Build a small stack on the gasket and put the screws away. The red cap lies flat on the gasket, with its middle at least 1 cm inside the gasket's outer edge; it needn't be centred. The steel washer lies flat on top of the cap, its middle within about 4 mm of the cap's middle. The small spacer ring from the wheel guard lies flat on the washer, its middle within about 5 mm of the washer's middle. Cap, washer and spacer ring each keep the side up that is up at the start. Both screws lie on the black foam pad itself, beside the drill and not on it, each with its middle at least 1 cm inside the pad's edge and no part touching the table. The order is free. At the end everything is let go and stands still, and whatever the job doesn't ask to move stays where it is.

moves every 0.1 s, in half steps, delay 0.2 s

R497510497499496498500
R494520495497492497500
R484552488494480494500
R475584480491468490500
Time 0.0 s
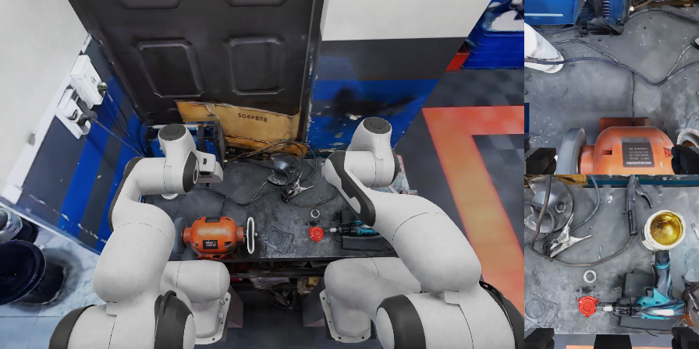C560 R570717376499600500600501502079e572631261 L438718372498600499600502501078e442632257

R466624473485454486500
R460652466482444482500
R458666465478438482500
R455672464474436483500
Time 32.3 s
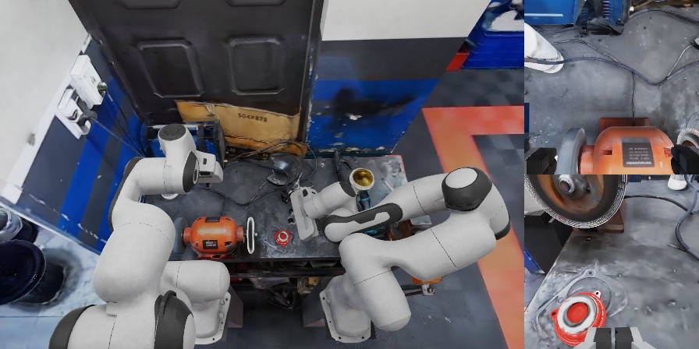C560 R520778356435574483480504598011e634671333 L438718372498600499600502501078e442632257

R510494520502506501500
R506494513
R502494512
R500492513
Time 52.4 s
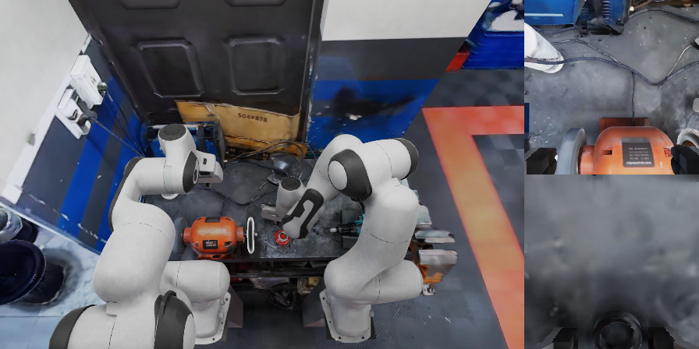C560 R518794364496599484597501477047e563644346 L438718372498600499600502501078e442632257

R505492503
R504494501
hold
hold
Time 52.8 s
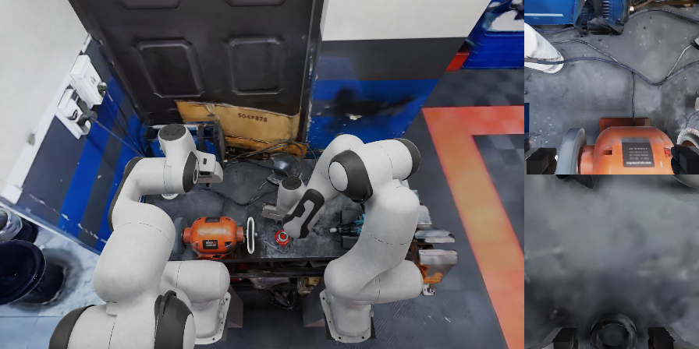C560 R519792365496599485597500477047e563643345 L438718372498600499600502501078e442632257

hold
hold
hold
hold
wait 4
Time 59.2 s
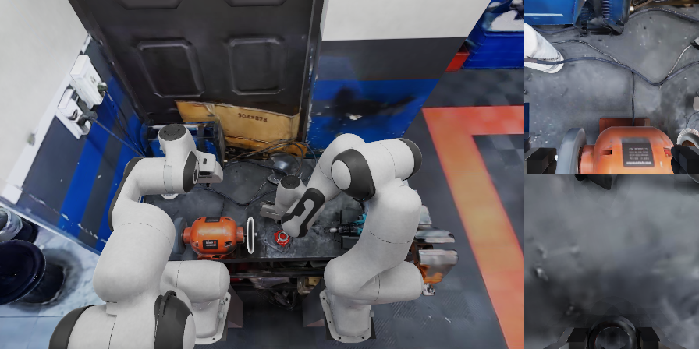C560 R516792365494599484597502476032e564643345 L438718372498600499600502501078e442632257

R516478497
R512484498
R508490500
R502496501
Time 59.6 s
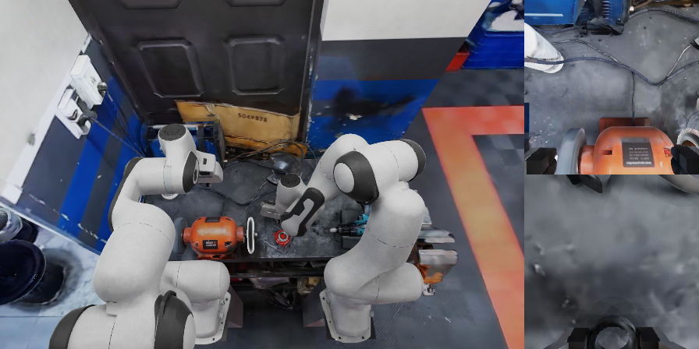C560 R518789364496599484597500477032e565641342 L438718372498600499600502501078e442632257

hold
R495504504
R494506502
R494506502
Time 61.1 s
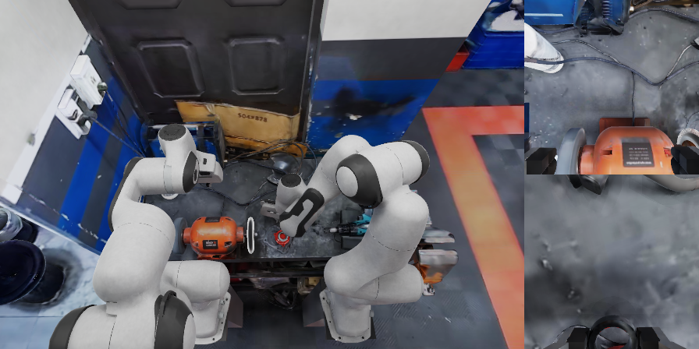C560 R515786363493598483595502470032e565638339 L438718372498600499600502501078e442632257

R518492428505530490500
R516512436508528491500
R514520456506522494500
R510518472507516496500
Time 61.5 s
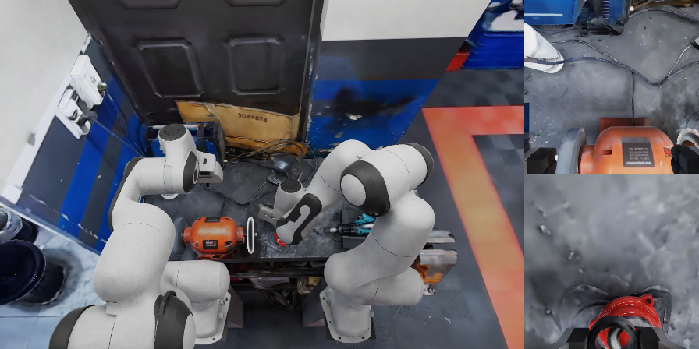C560 R514784353491598483591501458032e564636335 L438718372498600499600502501078e442632257

R506510486505510496500
R504504493506508498500
R505502494504504499500
R505500494
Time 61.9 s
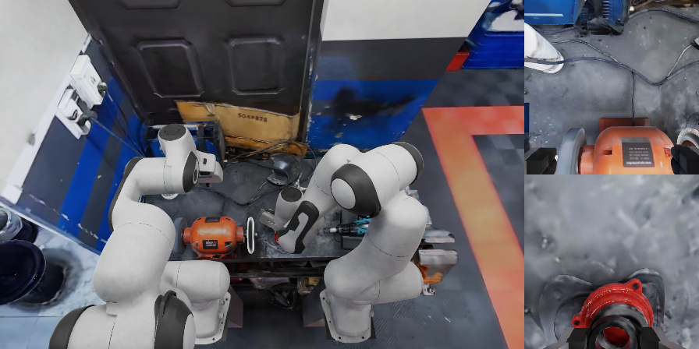C560 R515786350492599485588499452032e560636335 L438718372498600499600502501078e442632257

R504500493
R504500493
R504498493
R503498495
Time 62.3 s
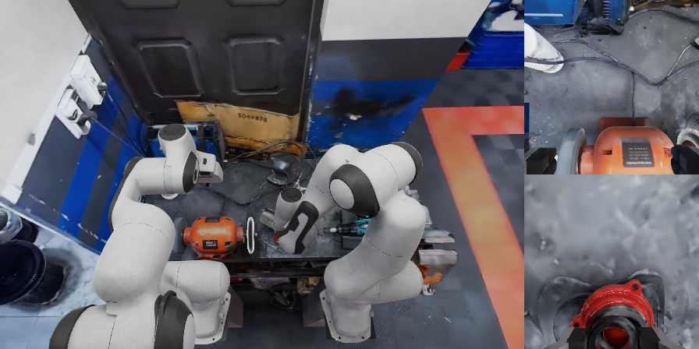C560 R515786350492599485587500452032e560636334 L438718372498600499600502501078e442632257

R501498498
hold
R502496501
R502496501
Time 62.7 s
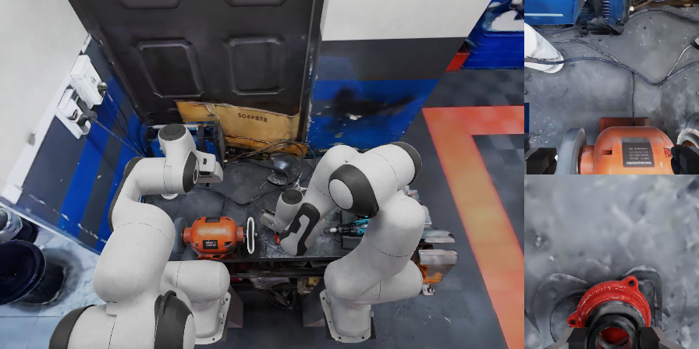C560 R515787349492599486587500451032e559636334 L438718372498600499600502501078e442632257

R502496501
R502496501
R502496501
R502496501
R502496501
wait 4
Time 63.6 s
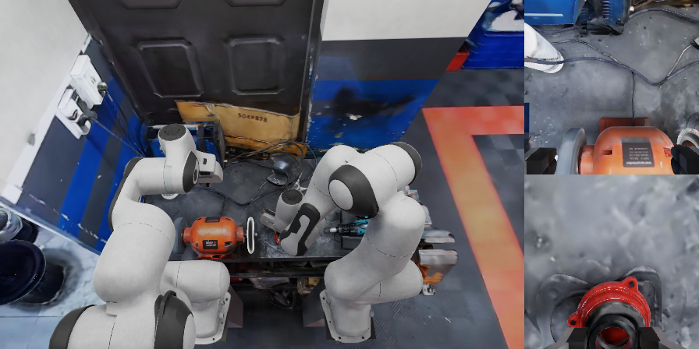C560 R515786349492599486587500451032e559636334 L438718372498600499600502501078e442632257

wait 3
R498504501
R498508501
R500508500
R500508500
R498508501500502500524
R498508501500502500524
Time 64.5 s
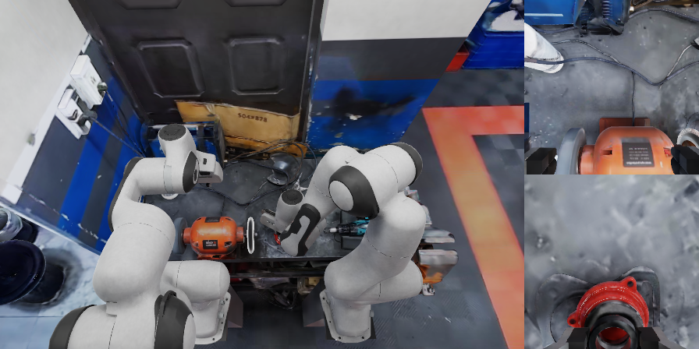C560 R515786349493599487588500452032e559636334 L438718372498600499600502501078e442632257

R498508501500502500519
R496506499
R496506499
R496504499
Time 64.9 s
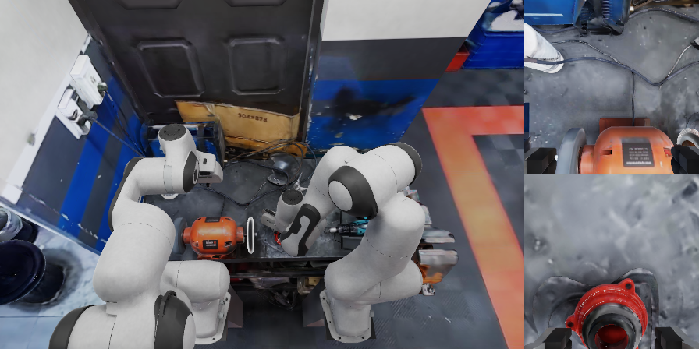C560 R516786349493599487587500451056e559636333 L438718372498600499600502501078e442632257

R498504501
R498504501
R498504501
R498500501
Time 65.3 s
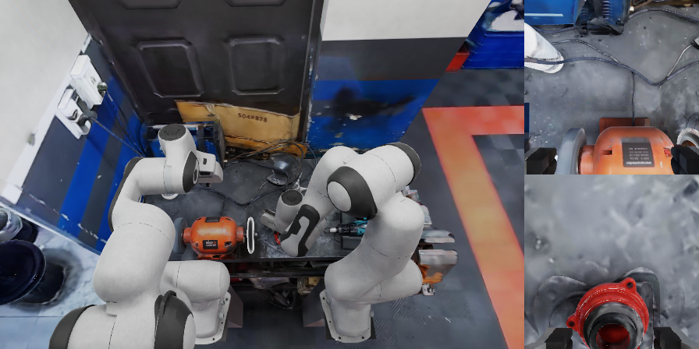C560 R515786349493599487587500451055e559636333 L438718372498600499600502501078e442632257

R498496501
R498488501
R498480501
R506470506498496501500
R516462512499494498500
R545454538505482494500
R572446566510472493500
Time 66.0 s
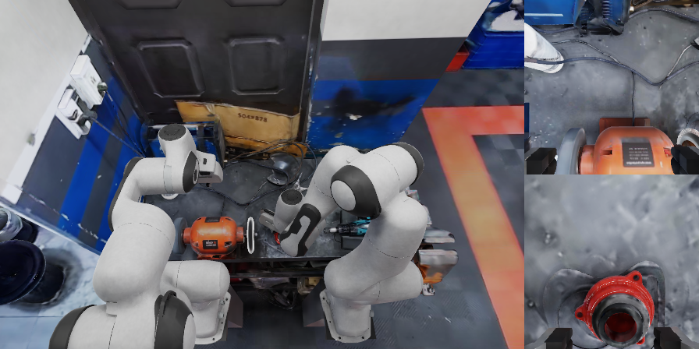C560 R513784349490599486587502451055e562635332 L438718372498600499600502501078e442632257

R605456597514462490494
R629468619515456489494
R641488630515454489489
R638502637514450491489
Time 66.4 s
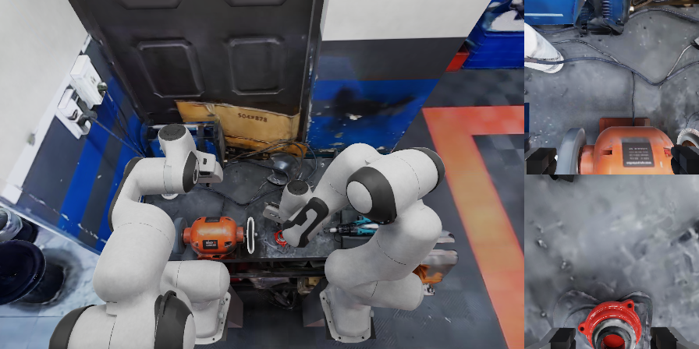C560 R523779361492599490594504466043e569633329 L438718372498600499600502501078e442632257

R633518639510450493489
R624530640506450494500
R604546629503456497496
R591558620501460498495
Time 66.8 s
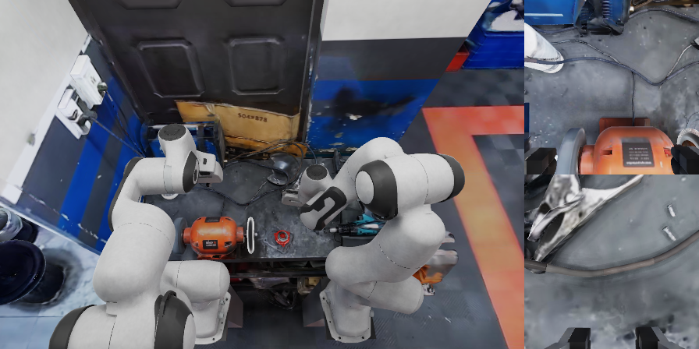C560 R544779380498600499599501489032e576634331 L438718372498600499600502501078e442632257

R567568601499466498500
R547572584498472499507
R523562562498480499500
R508548546498486499500
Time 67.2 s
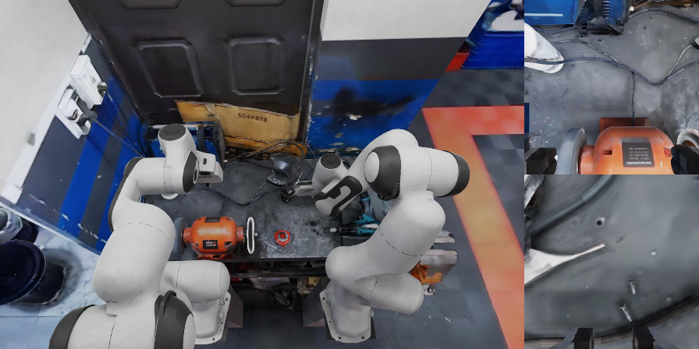C560 R557786395499600501600501505026e584641341 L438718372498600499600502501078e442632257

R499528532498490499500
R497510524499492498500
R498498521501492496500e489502505
R501494518501494496500e487496500
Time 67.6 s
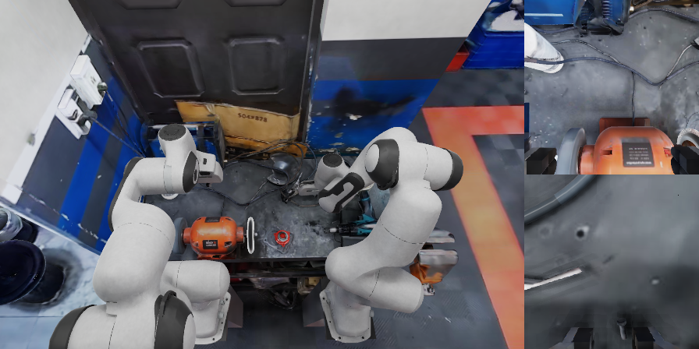C560 R558793398498600499600502509026e587647348 L438718372498600499600502501078e442632257

R503492516501494496500
R503492516501494498500
R502492514
R503494510
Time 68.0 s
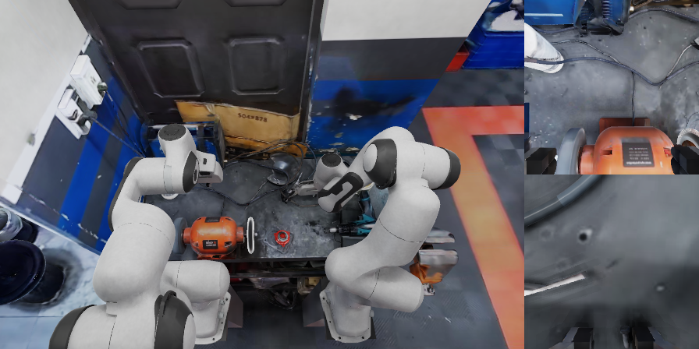C560 R558793399499600500599501511026e586648348 L438718372498600499600502501078e442632257

R503494503
R502496499
R499496496
R499496496
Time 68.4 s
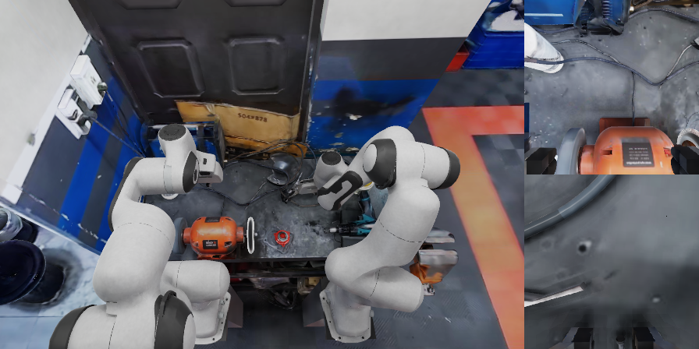C560 R558793401499600500599501512026e586648348 L438718372498600499600502501078e442632257

R499496498
R501496498
R501496498
R501496498
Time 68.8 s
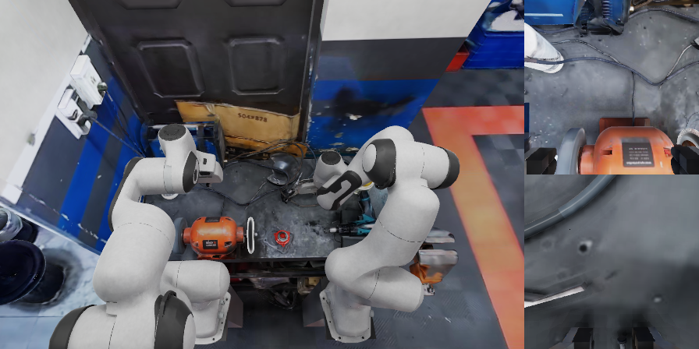C560 R558793401499600500599501512026e586648348 L438718372498600499600502501078e442632257

R501496498
R501498496
R501498496
R499498496
R498500494
R500502494
R502506493
R503508495
R503510497
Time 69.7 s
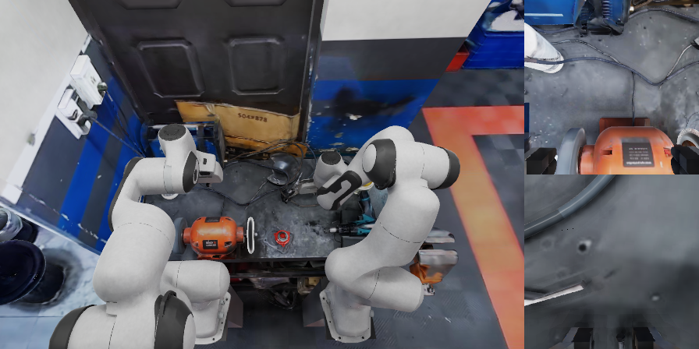C560 R558793400500600500599500512026e586647348 L438718372498600499600502501078e442632257

R502510499
R501510502
R499508502502500499495
R499508502502500501495
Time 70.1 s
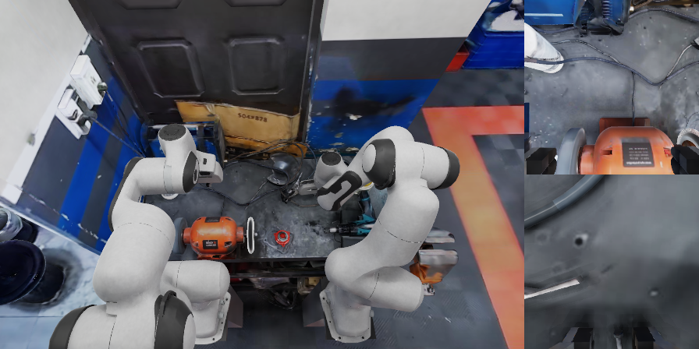C560 R559793400500600499599500512026e585647348 L438718372498600499600502501078e442632257

R499508502502500501494
R497508505
R497506505502500501495
R497506503502500501495
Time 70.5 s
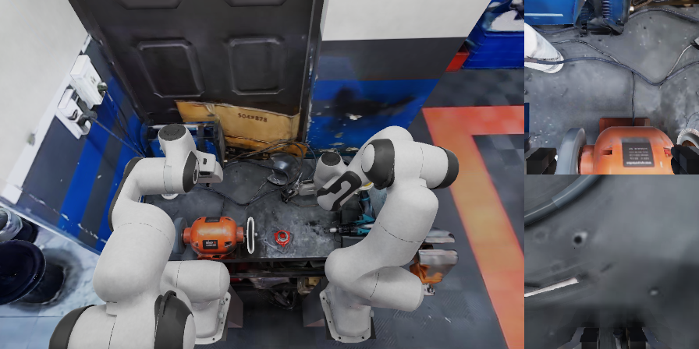C560 R559793400501600499599499512018e585647348 L438718372498600499600502501078e442632257

R497506503
R499506502
R498506501
R498508501
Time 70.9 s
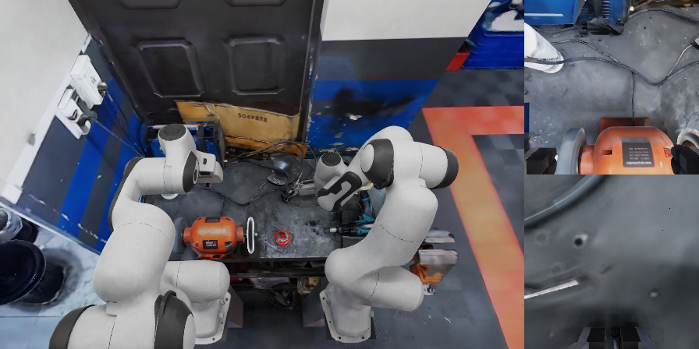C560 R559793400501600500599499512010e585647348 L438718372498600499600502501078e442632257

R498506501498502501495
R499506502498500501495
R499504504
R499504504
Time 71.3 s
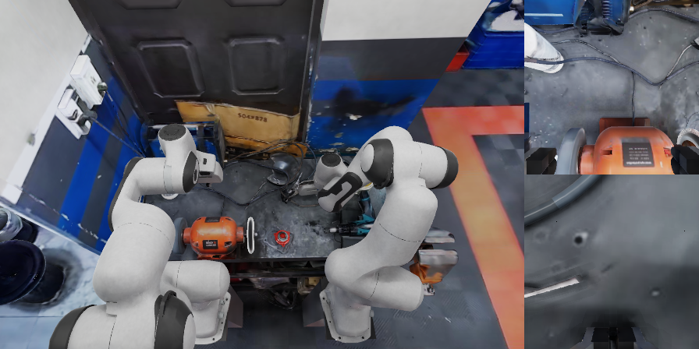C560 R559794400500600500599500512005e585648349 L438718372498600499600502501078e442632257

R499504504
R505492503498502501507
R509478503498502499500
R531454480494506495500
R554428458493508492500
R589420416491510486500
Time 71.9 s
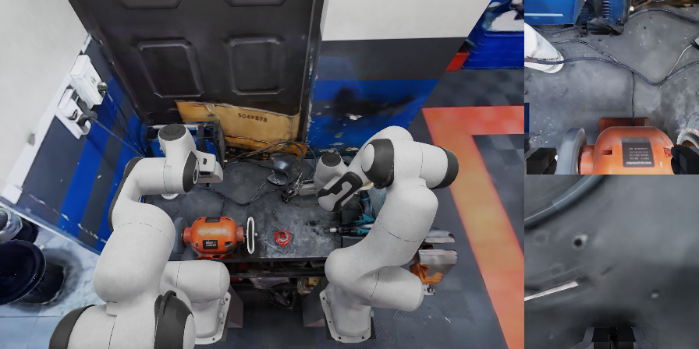C560 R559793400500600500599500511005e586646347 L438718372498600499600502501078e442632257

R614418375492510480500
R619438350490508476500
R613458344490508476500
R591486367491504478500
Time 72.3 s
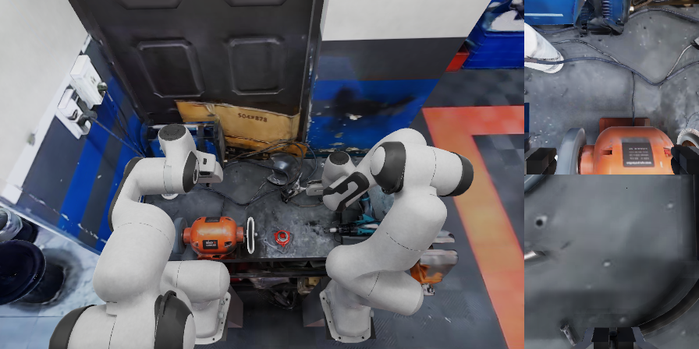C560 R571787391505600495600495505005e588641340 L438718372498600499600502501078e442632257

R570506395494506479500
R541514431495506485500
R523514458496504489500
R506508477498502492500
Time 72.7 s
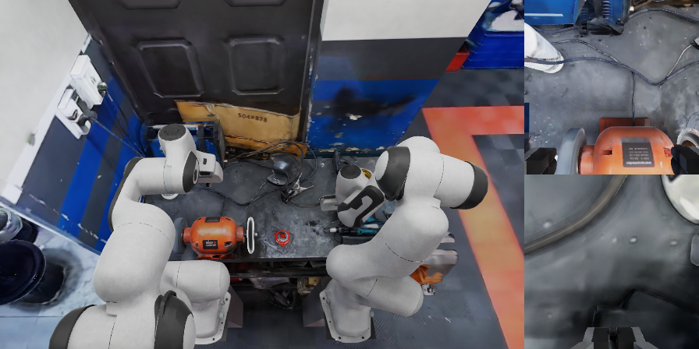C560 R584788374515598491599485503005e588637333 L438718372498600499600502501078e442632257

R500502485
R499498490
R502496493
R504496493
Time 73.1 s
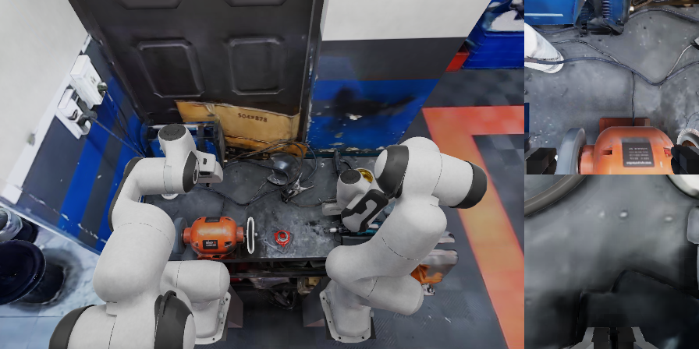C560 R584790373517598490599484503005e588637334 L438718372498600499600502501078e442632257

R506496492
R504496493
R503496495
R501494496
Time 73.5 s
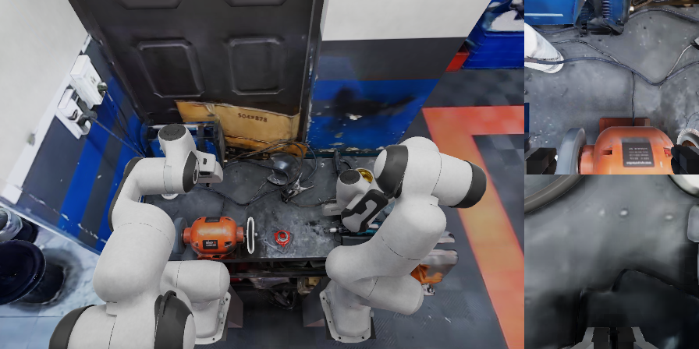C560 R585790372518598490598483502005e588637335 L438718372498600499600502501078e442632257

R501494498
R501494498
R501494498
R501494498
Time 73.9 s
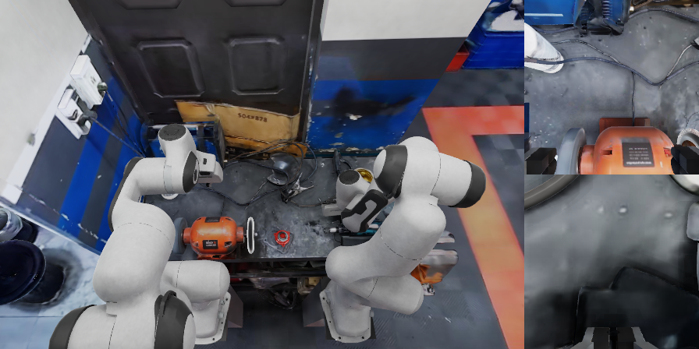C560 R585790372518598489598482502005e587637334 L438718372498600499600502501078e442632257

R501494498
R501494498
R501494498
R501496498
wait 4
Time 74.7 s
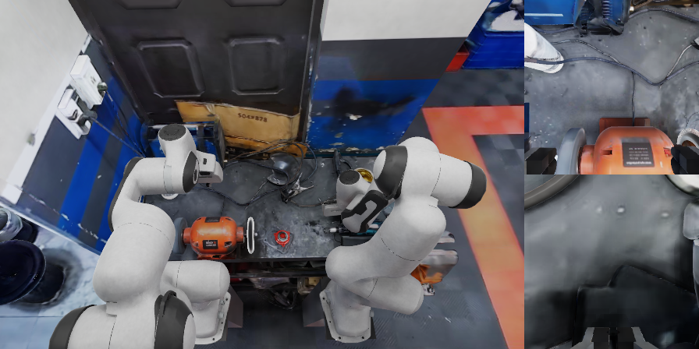C560 R585789372519598490598482502005e587637334 L438718372498600499600502501078e442632257

hold
R500504500
R500508500
R501510502
R499512502
R497512503
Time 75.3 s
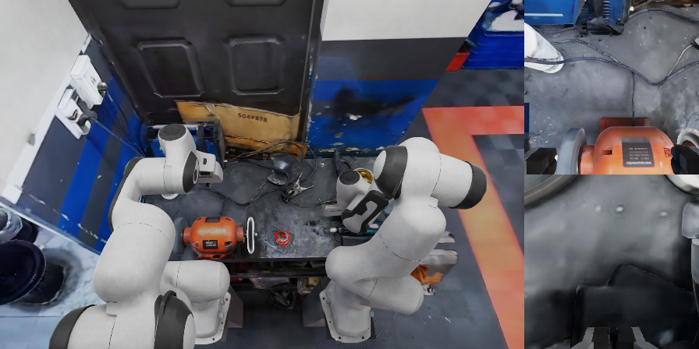C560 R585789371519598490598481503005e587637334 L438718372498600499600502501078e442632257

R495512504
R495512504499500502514
R495512504499500502513
R495512504499500502510
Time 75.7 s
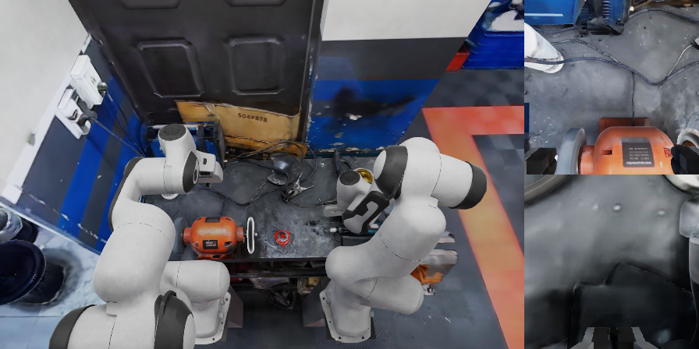C560 R586789371519598490598481503008e587637334 L438718372498600499600502501078e442632257

R495512504
R497512505
R498510507
R495496512501498504500
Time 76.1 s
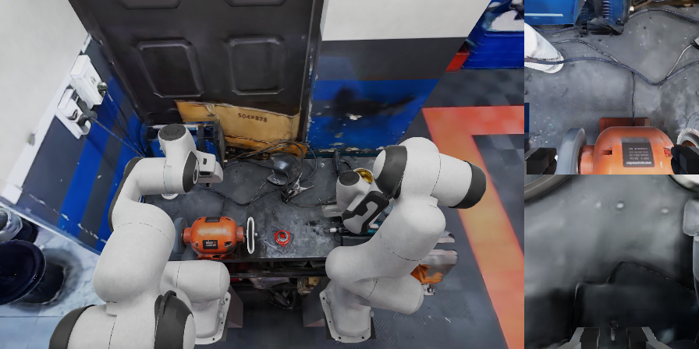C560 R585790371519598489598481503018e587637334 L438718372498600499600502501078e442632257

R492482515502494506500
R470464530504482511500
R449446545503472516500
R417448571506462519500
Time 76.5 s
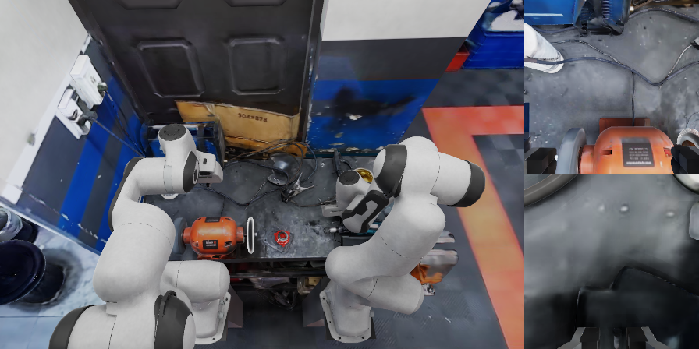C560 R584790373517598490598483505018e587638335 L438718372498600499600502501078e442632257

R397452588508456519500
R394474591509456516500
R397496588507458517500
R421526568505466515500
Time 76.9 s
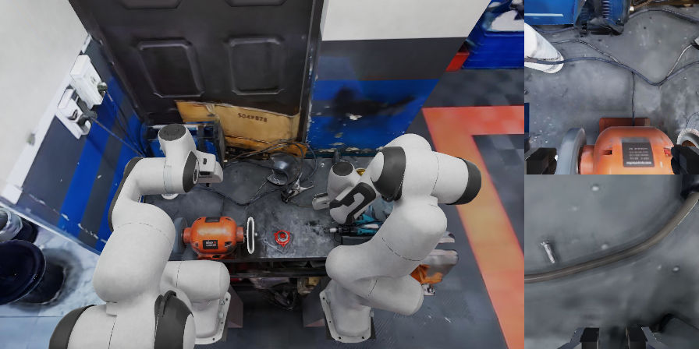C560 R569785385509600496597492524018e585638336 L438718372498600499600502501078e442632257

R437550553501472516500
R461554531500478515500
R482550518499484511500
R499532511500488506500
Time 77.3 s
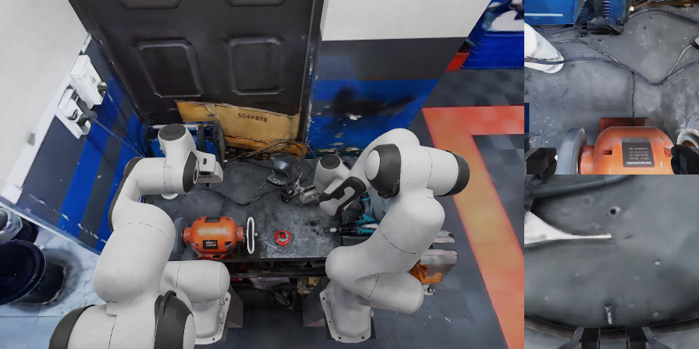C560 R557788393503600500593497537018e584642342 L438718372498600499600502501078e442632257

R505514509501492504500
R503498510502494501500
R502490508504494501500
R502488506504494499500
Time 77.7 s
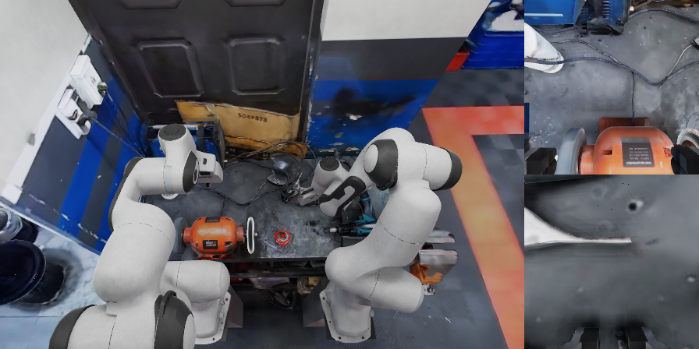C560 R557794394500600498592501539018e586647347 L438718372498600499600502501078e442632257

R502488506502494499500
R504488505
R505488503
R504490501
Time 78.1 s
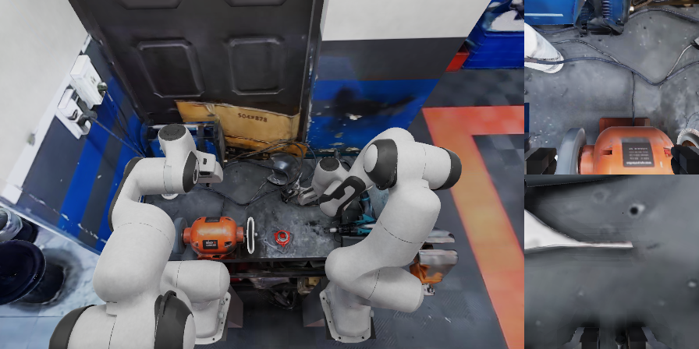C560 R556794395500600499591500541018e586647348 L438718372498600499600502501078e442632257

R504490499
R503492497
R503492495
R502496493
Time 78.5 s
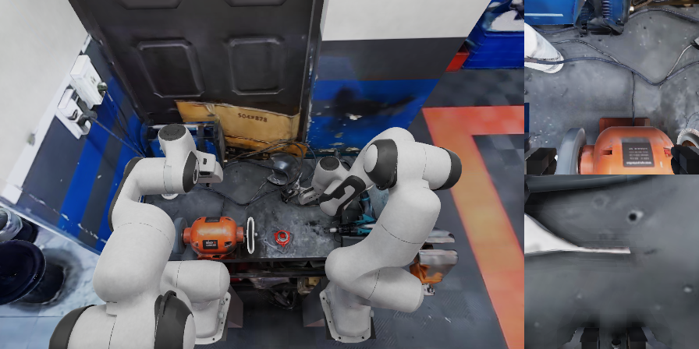C560 R557793395500600500591500542018e586647347 L438718372498600499600502501078e442632257

R501498491
R501498489
R501500491
R500498494
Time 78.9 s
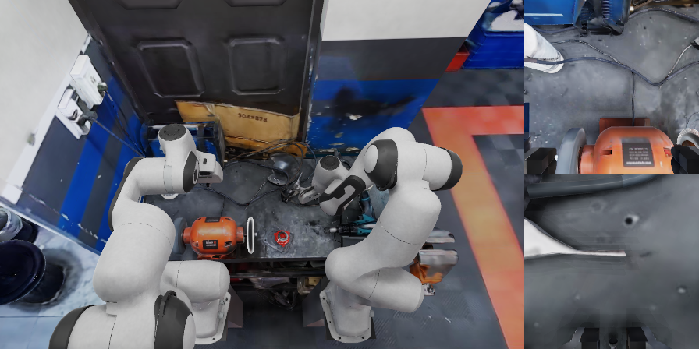C560 R557792395500600500591500542018e586646347 L438718372498600499600502501078e442632257

hold
hold
hold
hold
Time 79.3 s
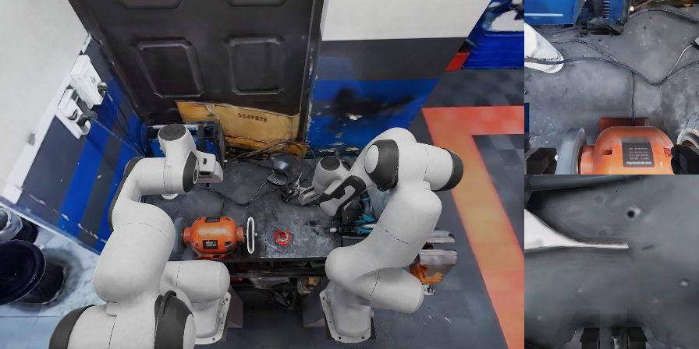C560 R557792394500600499591500542018e586646346 L438718372498600499600502501078e442632257

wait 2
R501506502
R502510501
R502512501
R504514501
R504516501
R502516501
R500516500
R498516501
R498516501501498502495
